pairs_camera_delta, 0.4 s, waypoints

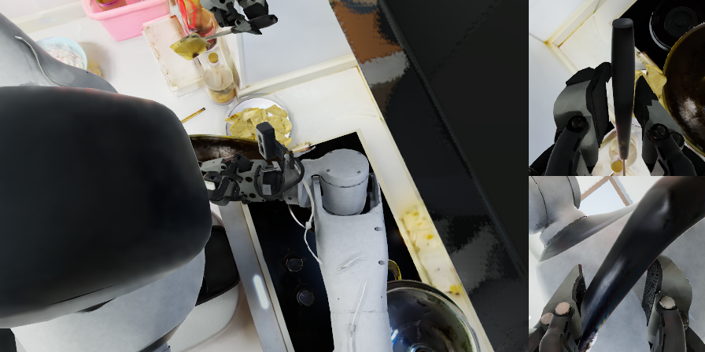R -104 4 637, -96 -5 26, 14 74 66, 51. L -12 -292 666, 73 38 57, -39 91 -11, 15. Camera 1026, 0 -27 -96

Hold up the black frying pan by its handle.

R: position x=-2 y=+13 z=-15 rotation rx=-0.1 ry=+0.0 rz=+0.0 grip=-6 | L: position x=-82 y=+15 z=+81 rotation rx=-16.2 ry=+0.9 rz=-15.1 grip=-15
